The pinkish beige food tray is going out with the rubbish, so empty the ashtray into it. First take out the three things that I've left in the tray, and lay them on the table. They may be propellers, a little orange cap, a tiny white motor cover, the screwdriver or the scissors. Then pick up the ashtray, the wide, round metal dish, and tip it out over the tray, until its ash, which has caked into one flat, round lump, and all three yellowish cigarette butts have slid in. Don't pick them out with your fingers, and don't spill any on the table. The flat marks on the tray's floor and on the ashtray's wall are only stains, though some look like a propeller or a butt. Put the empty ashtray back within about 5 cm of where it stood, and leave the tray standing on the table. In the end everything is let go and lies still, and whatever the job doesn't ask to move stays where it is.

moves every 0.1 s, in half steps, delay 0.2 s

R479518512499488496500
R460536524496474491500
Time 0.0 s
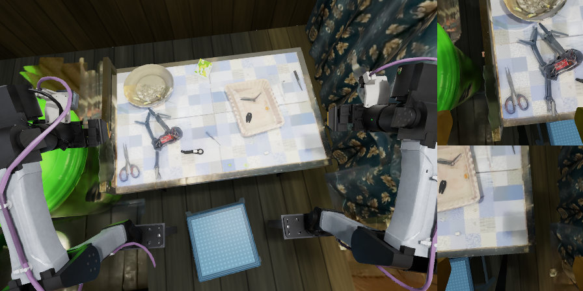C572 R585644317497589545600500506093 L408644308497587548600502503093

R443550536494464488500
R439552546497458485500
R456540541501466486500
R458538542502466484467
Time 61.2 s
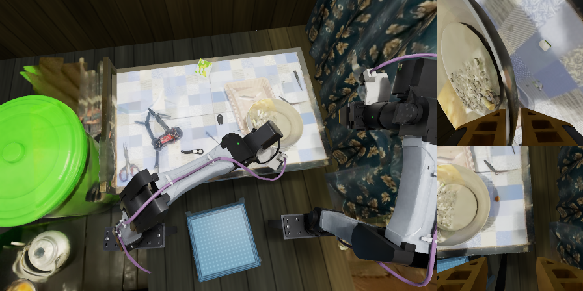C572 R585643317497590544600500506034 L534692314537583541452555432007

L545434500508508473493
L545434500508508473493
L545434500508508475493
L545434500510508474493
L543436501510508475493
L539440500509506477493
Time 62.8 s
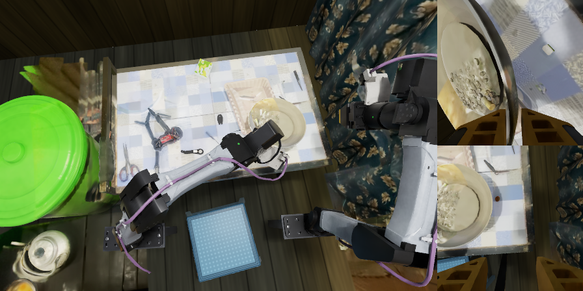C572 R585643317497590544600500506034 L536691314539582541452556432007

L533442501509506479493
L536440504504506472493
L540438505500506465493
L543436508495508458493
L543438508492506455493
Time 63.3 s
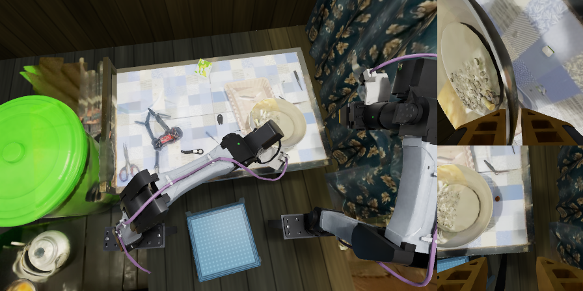C572 R585643317497590544600500506034 L536691314541582540452556432007

L538440515487506450493
L533442518480504444493
L529444517476506443493
L528438514472506442493
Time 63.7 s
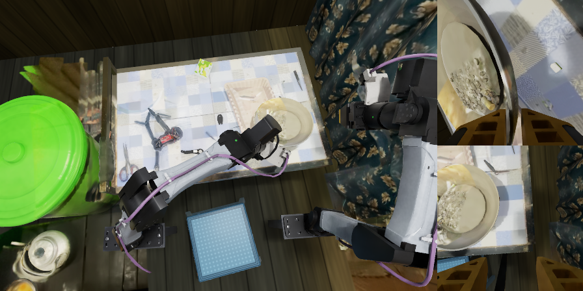C572 R585643317497590544600500506034 L540689315551579534458558430007

L528426512469508444493
L526420512467510446493
L520424511466512449493
L517426514468512450493
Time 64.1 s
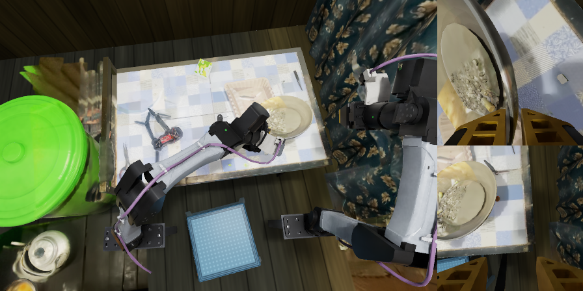C572 R585643317497590544600500506034 L539688319564574523469552420007

L517428516470512450493
L517428516472514451493
L517426516474514451493
L515420516474516451493
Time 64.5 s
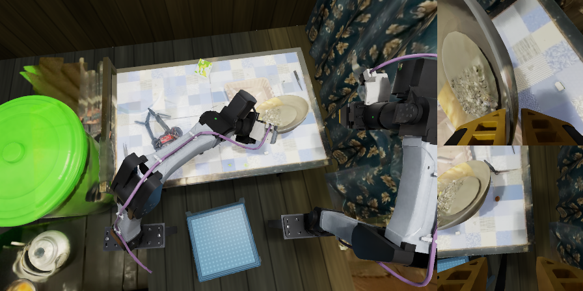C572 R585643317497590544600500506034 L537687323573567511477540411007

L511416515476516452493
L510412512478516452493
L508412512478516452493
L506410510480518452493
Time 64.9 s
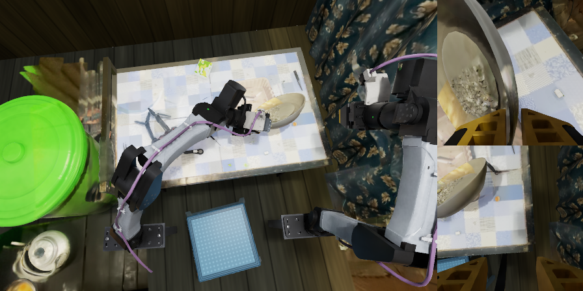C572 R585643317497590544600500506034 L535685327581559502482528406007

L504416509477518454493
L499420506477518456493
L493430503473518457493
L490440498472518461493
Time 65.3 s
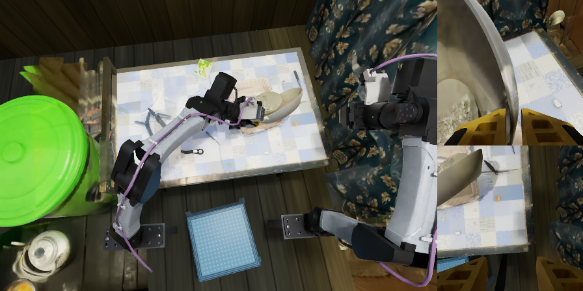C572 R585643317497590544600500506034 L533682330587549495484518403007

L493444494479516465493
L494450490481516467493
L492454488480516469493
L489462485478518470493
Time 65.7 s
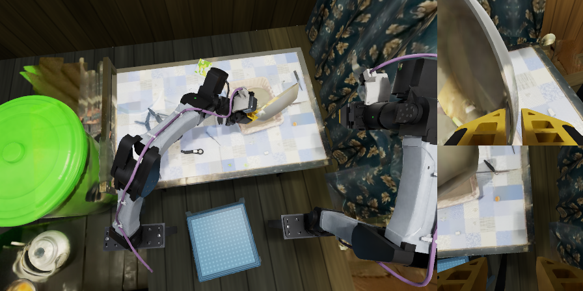C572 R585643317497590544600500506034 L530680333592537489486505401007

L489472485482516478493
L487474487484516478493
L485474486484516478493
L483472486482516478493
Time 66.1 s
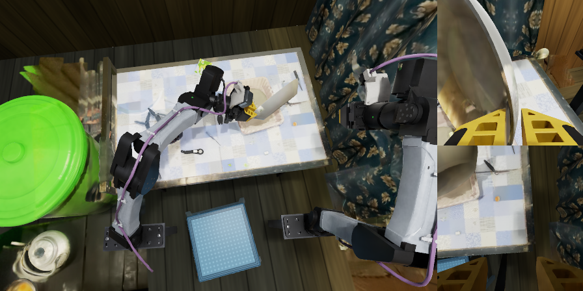C572 R585643317497590544600500506034 L529677335595528485485497401007

L487474485488516481493
L490474481493514484493
L495476478497514485493
L497476477499514487493
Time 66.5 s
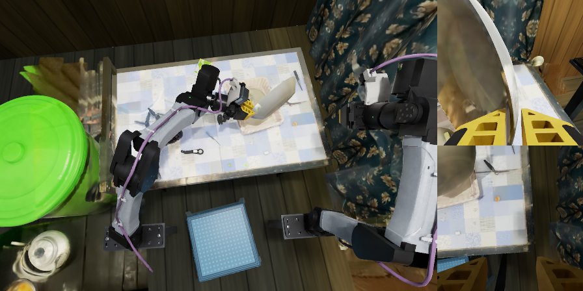C572 R585643317497590544600500506034 L528677336596523483485491402007

L497476479501514488493
L497474479501514488493
L497474479501514488493
L497474479501514488493
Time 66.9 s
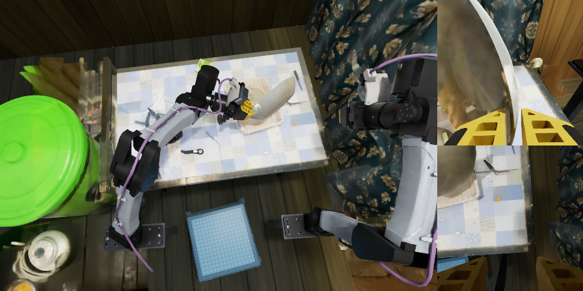C572 R585643317497590544600500506034 L527677336596521482485489402007

L497474479503514488493
L497474479503514488493
L496478481502512490493
L496480483500512490493
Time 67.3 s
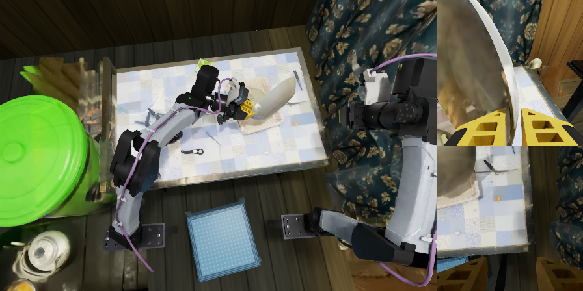C572 R585643317497590544600500506034 L528676336596520482484489402007

L496480483500512490493
L496480483500510492493
L495482485502510492493
L495484485502510492493
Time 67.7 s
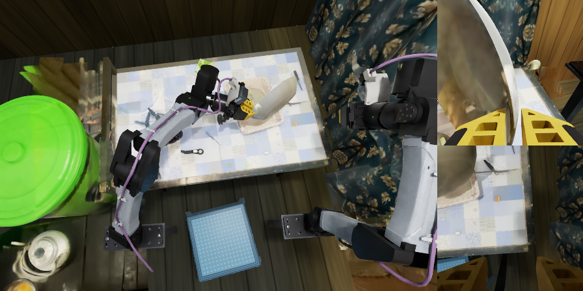C572 R585643317497590544600500506034 L528676335596519481482490402007

L495484485500510492493
L495484485500510492493
L495484485500510492493
L495486485499510494493
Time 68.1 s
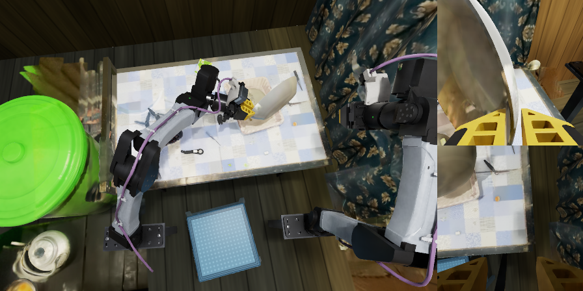C572 R585643317497590544600500506034 L528675335596519481482490402007

L493486484499510494493
L495488487501508494493
L494488488501506496493
L494490488501506496493
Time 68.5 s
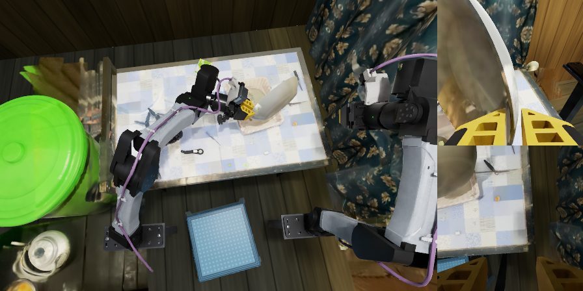C572 R585643317497590544600500506034 L528675335596518479481490402007

L494488488501506496493
L494488488501506496493
L493492486508504508493
L492496482518502520493
L488496481526498532493
L487486483532496538493
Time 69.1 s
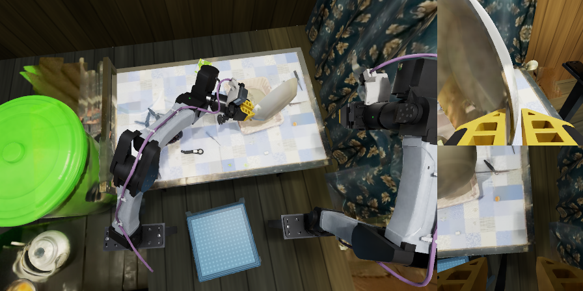C572 R585643317497590544600500506034 L527676334596520479481490402007

L484480482536496543493
L481470475537498545493
L477456474539498546493
L468446477541496546493
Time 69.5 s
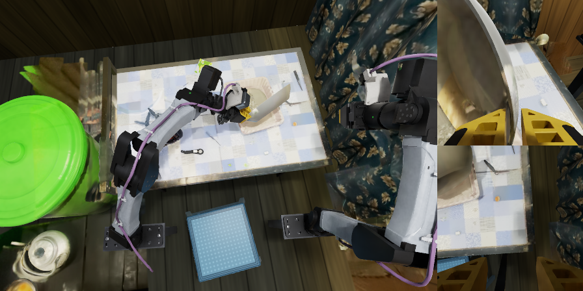C572 R585643317497590544600500506034 L525683335590541486486496401007

L457442482539492546493
L449438489539490546493
L442434495539488546493
L441428499539488544493
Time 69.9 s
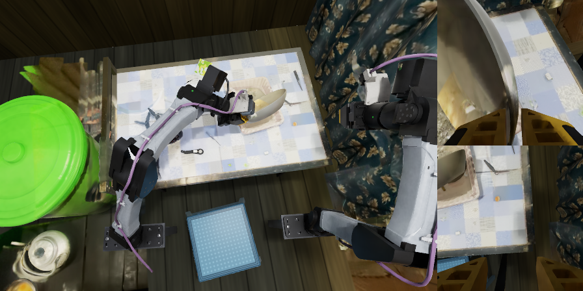C572 R585643317497590544600500506034 L522684333578562495488507401007

L434430502537486543493
L431432507537484543493
L424440512536478543493
L420444517534474542493
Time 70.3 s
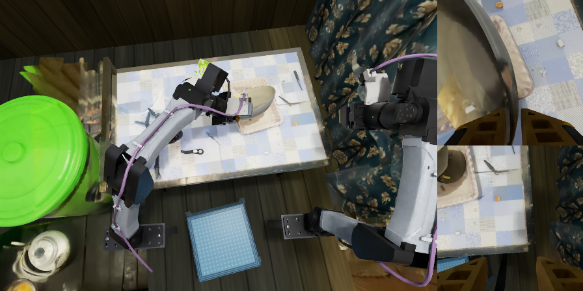C572 R585643317497590544600500506034 L514683335561579510493518402007

L417452524532470540493
L410462527530466540493
L406474528526462539493
L401482531524458538493
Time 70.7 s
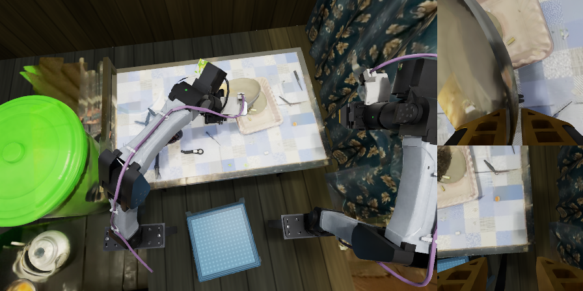C572 R585643317497590544600500506034 L504682339542587526499529404007

L400482535525456536493
L397478540527454535493
L391478547528450533493
L392478554528448531493
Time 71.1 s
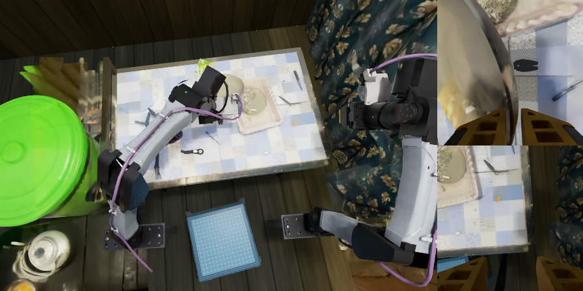C572 R585643317497590544600500506034 L495686343523591536506535407007

L416472545526460522493
L420482546524460522493
L418496547520456521493
L425500541516460520493
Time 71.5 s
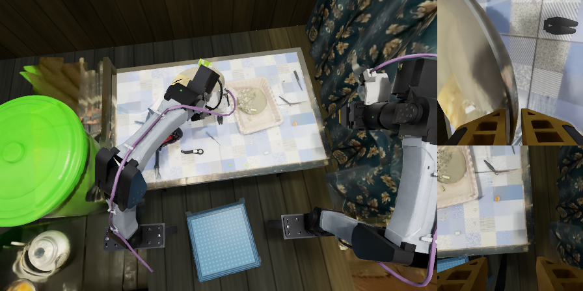C572 R585643317497590544600500506034 L481688350501589546520545413007

L418510547516456520493
L414510553516454520493
L426498547518460518493
L422492554520458519493
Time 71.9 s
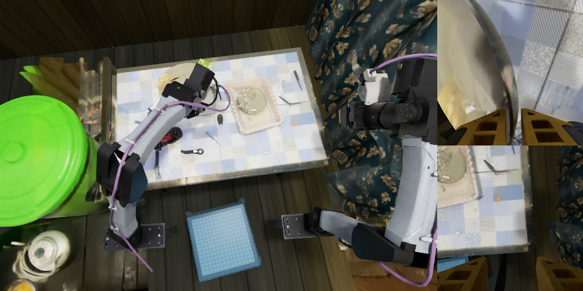C572 R585643317497590544600500506034 L472692354487587547530549418007

L420488556522454519493
L429482552520460519493
L422494548520456521493
L417504543518454522493
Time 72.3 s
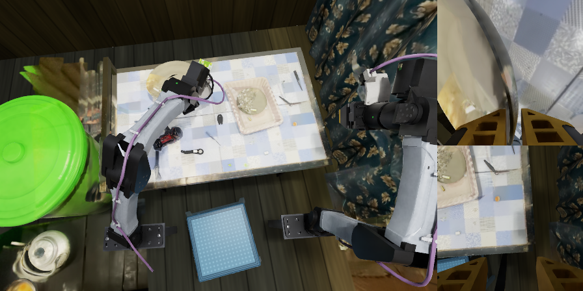C572 R585643317497590544600500506034 L464696360477585547540553425007

L429500531514460520493
L428510529512458519493
L428514527512458521493
L440504521510466519493
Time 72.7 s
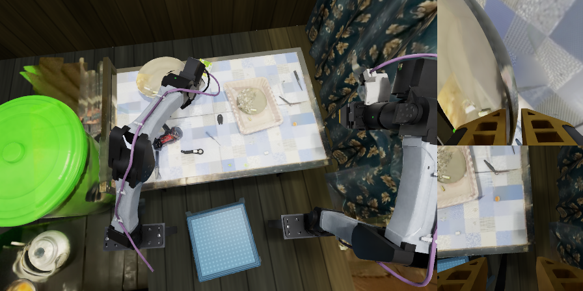C572 R585643317497590544600500506034 L456700368465581547550558436007

L442510514508468520493
L443508508508470520493
L453498508508474518493
L458498503506480518493
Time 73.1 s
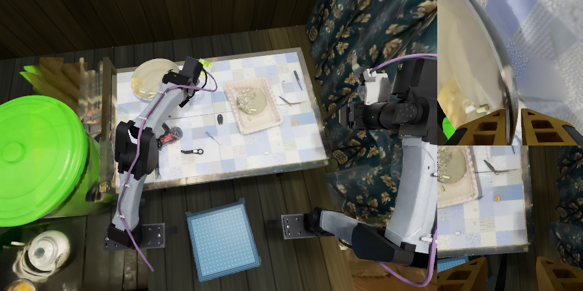C572 R585643317497590544600500506034 L450708373457579543559561446007

L464496498504484517493
L468498497504488517493
L470504495504490517493
L472508496503490515493
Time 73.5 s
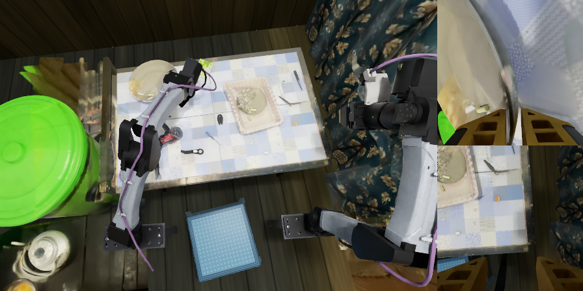C572 R585643317497590544600500506034 L448711374454578541561562451007

L473514494502492517493
L473518492500492516493
L474522490498492516493
L476522488497492514493
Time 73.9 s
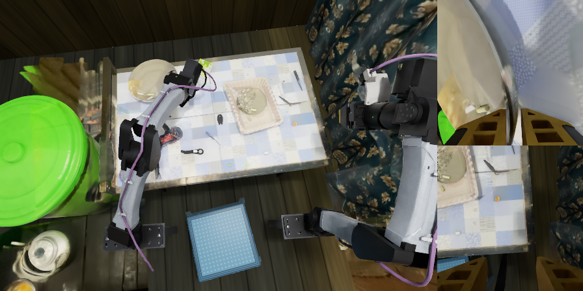C572 R585643317497590544600500506034 L447711375452577543561564453007

L476520488497494514493
L476518487495494511493
L479518485495494511493
L479516485493494511493
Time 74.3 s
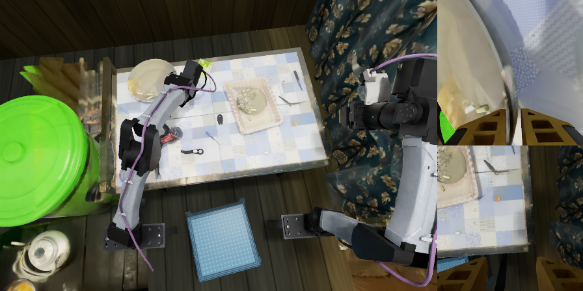C572 R585643317497590544600500506034 L446712376451576543560565454007

L479516485493494511493
L479516485493494511493
L479516485493494511493
L479516485493494511493
L481514485494494509493
L485512486494496507493
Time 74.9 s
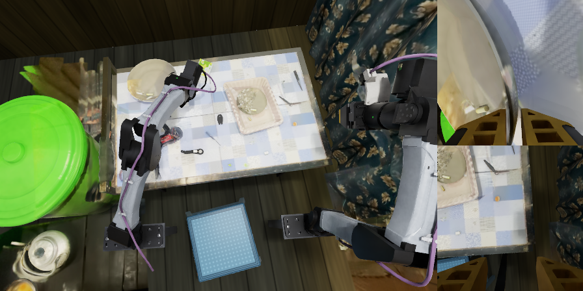C572 R585643317497590544600500506034 L446713376450575543560566455007

L487512487494498507493
L489512485495498505493
L489512485493498505493
L491512486493498505493
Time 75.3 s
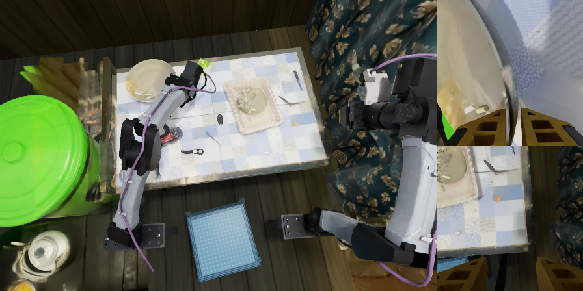C572 R585643317497590544600500506034 L445713376448574543559568456007

L491512486493498503493
L493510486493498503493
L493484484491504502493
L495458485489510504493
L500430482489518504493
L507402479489524502493
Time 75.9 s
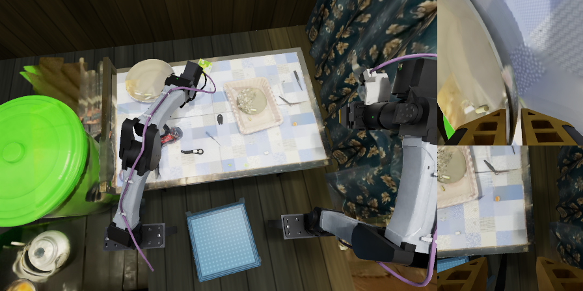C572 R585643317497590544600500506034 L445713376447573543559568456007

L523374468492532500493
L540348460496538499493
L535358471504530499493
L554356471509534498493
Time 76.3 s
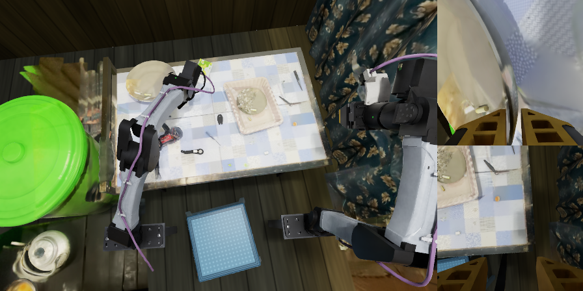C572 R585643317497590544600500506034 L445711373450576541555565448007

L572364463507540495493
L587386452504542493493
L595396452507542489493
L595406452507540487493
